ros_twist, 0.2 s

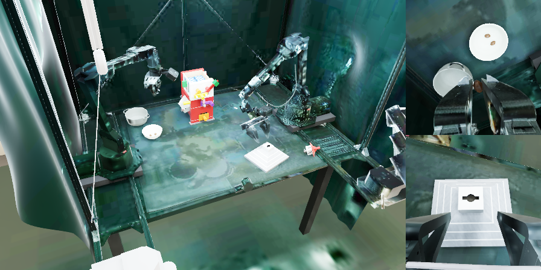R -157 -163 95, -68 -20 -71, -28 96 0, 54. L 192 234 226, 4 1 -100, -86 50 -3, 10. Camera -1021 484 936, 73 -30 -62, -38 -93 0

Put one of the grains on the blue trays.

right_twist: {linear: {x: 0.000, y: 0.000, z: 0.000}, angular: {x: 0.00, y: 0.00, z: 0.00}}
right_gripper: {position: 0.055}
left_twist: {linear: {x: 0.015, y: -0.083, z: 0.196}, angular: {x: -0.02, y: -0.05, z: 0.20}}
left_gripper: {position: 0.000}
